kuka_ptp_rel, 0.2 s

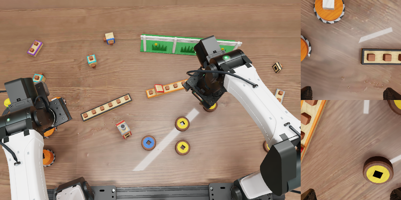R joints 20 97 79 -67 -11 65, 302 -111 137, 6 19 -98, -70 -69 -18, 57. L joints 18 65 56 -60 5 -8, 240 314 164, 37 2 -93, 39 -91 14, 57. Camera 20 38 903, 33 -1 -94, -2 -100 0

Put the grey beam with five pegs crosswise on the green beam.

R: PTP_REL {A1 -4.56, A2 -1.84, A3 -1.95, A4 0.44, A5 0.79, A6 -5.67}
R: GRIP(57.2)
L: GRIP(57.7)
